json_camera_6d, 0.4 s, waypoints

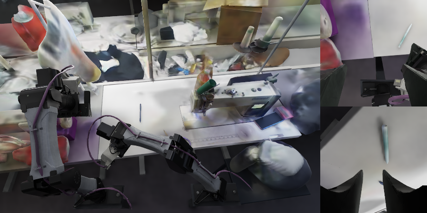R -181 190 868, -17 45 88, -83 -55 12, 31. L -343 32 698, 0 9 100, 100 -4 1, 87. Camera 901, -1 -56 -83
{"right": {"position": [-0.181, 0.190, 0.868], "rotation": [-0.532, 0.705, -0.468, -0.829, -0.547, 0.117], "gripper": 0.031}, "left": {"position": [-0.343, 0.032, 0.698], "rotation": [-0.042, -0.995, 0.088, 0.999, -0.042, 0.006], "gripper": 0.087}}

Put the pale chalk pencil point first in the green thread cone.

{"right": {"position": [-0.220, 0.200, 0.872], "rotation": [-0.379, 0.774, -0.508, -0.909, -0.413, 0.050], "gripper": 0.030}, "left": {"position": [-0.343, 0.032, 0.698], "rotation": [-0.042, -0.995, 0.088, 0.999, -0.042, 0.006], "gripper": 0.087}}
